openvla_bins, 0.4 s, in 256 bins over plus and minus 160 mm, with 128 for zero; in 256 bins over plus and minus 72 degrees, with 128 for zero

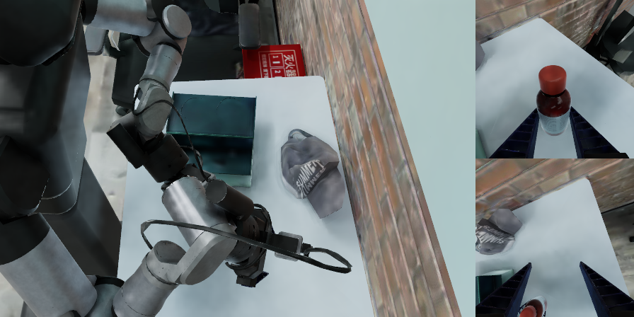R 62 189 885, 48 34 81, -19 94 -28, 76. L -56 149 1022, 57 78 27, -62 62 -48, 46. Camera 1057, 0 -54 -84

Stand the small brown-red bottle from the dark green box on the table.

81 132 146 127 121 165 148 133 186 109 104 165 119 0
